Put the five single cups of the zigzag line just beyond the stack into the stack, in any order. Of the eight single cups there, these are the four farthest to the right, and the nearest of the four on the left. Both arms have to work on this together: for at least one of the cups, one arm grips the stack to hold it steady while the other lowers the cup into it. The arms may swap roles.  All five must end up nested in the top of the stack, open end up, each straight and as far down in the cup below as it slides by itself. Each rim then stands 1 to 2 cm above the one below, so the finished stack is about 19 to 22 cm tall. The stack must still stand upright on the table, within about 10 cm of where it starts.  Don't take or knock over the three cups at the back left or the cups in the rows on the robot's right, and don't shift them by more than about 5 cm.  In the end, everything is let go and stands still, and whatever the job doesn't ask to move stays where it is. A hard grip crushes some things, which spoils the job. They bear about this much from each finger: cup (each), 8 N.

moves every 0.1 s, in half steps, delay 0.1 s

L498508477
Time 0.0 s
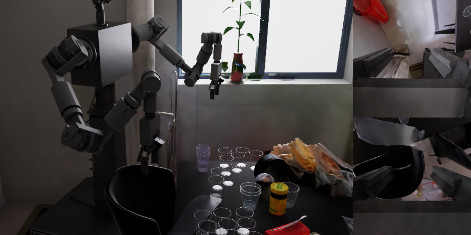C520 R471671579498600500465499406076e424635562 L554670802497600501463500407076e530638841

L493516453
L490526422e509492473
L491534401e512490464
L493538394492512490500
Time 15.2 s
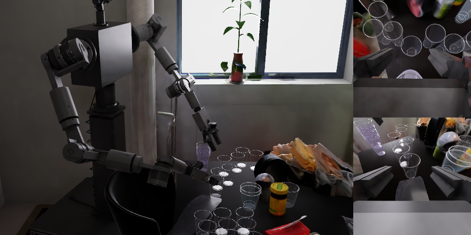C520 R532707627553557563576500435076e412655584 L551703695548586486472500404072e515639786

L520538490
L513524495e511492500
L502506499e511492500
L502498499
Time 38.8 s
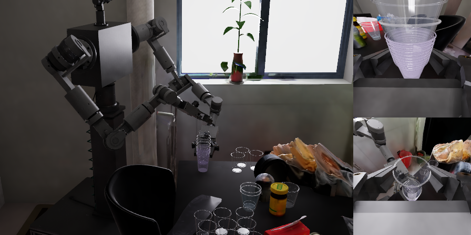C520 R534668705563557552564500423060e432657615 L531714700476534409403500526067e513651835

hold
R500514500
R502530499
R501548497
R499560498
R497558499
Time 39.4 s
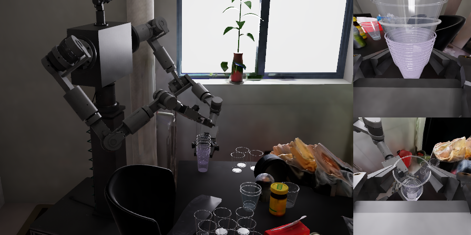C520 R535677706563557553564500423060e429658615 L531714700476534409403500526067e513651835

R498550501
R500536500
R499524498
R499512498500500500514
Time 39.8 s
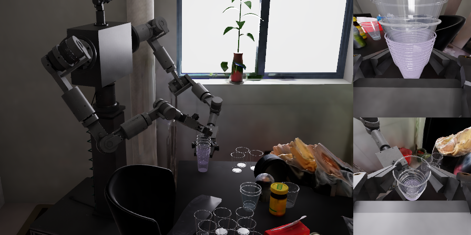C520 R535685706563557553564500423060e425660614 L531714700476534409403500526067e513651835

R500504500500500500514
R500502500500500500510
hold
hold
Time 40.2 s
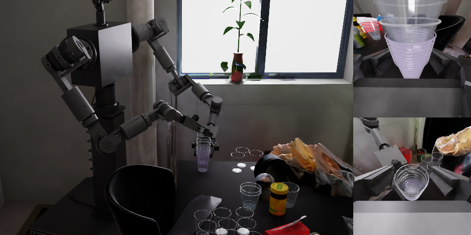C520 R535686706563557553564500423073e424660614 L531714700476534409403500526067e513651835

hold
hold
R488488492 L500500500500500500507
R479476482 L500500500500500500507
R464462471 L500500500500500500506
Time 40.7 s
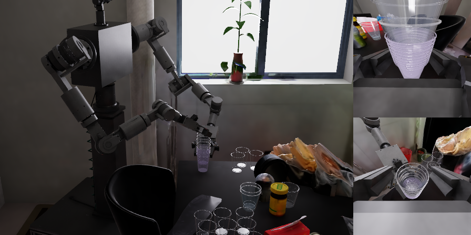C520 R532684704563557553564500423073e423660612 L531714700476534409403500526070e513651835

R453448460
R452448456 L506494517
R452450458 L511488534
R465464468 L516480556
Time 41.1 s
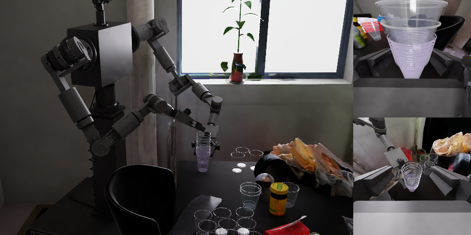C520 R522672695563557553564500423073e420660606 L532713703476534409403501526071e514650838

R477476479 L519476568
R488488490 L517482558
R497498497 L512488543
L506494521
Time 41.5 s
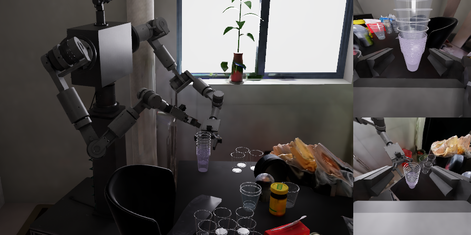C520 R519669693563557553564500423073e419660603 L535709715476534409403501526071e514648847

L502498506
hold
hold
hold
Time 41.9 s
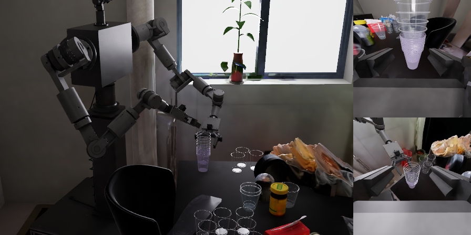C520 R519669693563557553564500423073e419660603 L536709716476535409403501526071e514648849

hold
hold
hold
hold
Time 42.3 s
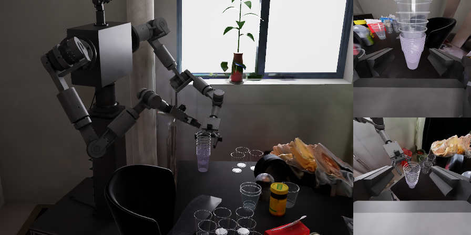C520 R519669693563557553564500423073e419660603 L536709716476535409403501526071e514648849

hold
hold
hold
hold
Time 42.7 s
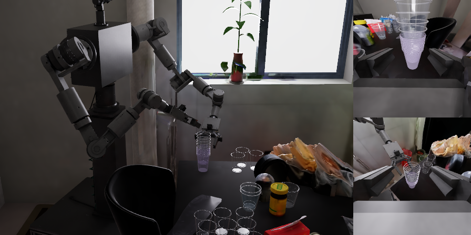C520 R519669693563557553564500423073e419660603 L536709716476535409403501526071e514648849

hold
hold
hold
hold
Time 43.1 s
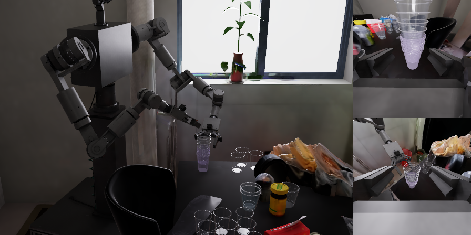C520 R519669693563557553564500423073e419660603 L536709716476535409403501526071e514648849

done
